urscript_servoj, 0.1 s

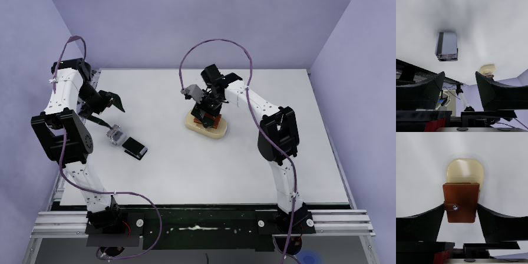R joints 29 130 115 -57 -16 -37, 411 -31 75, 12 40 -91, 94 -34 -2, 80. L joints 14 119 110 -85 10 -49, 366 337 137, 0 -18 -98, 89 -44 8, 79. Camera -111 11 849, 50 0 -86, 0 -100 0
servoj([0.5115, 2.2647, 2.0099, -0.9864, -0.2876, -0.6375]) # right
rq_move(19) # right
servoj([0.2474, 2.0694, 1.9269, -1.4756, 0.1766, -0.8584]) # left
rq_move(20) # left

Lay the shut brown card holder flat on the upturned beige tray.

servoj([0.5137, 2.2719, 2.0455, -1.0082, -0.2781, -0.6365]) # right
rq_move(64) # right
servoj([0.2476, 2.0350, 1.9181, -1.4497, 0.1618, -0.8585]) # left
rq_move(17) # left
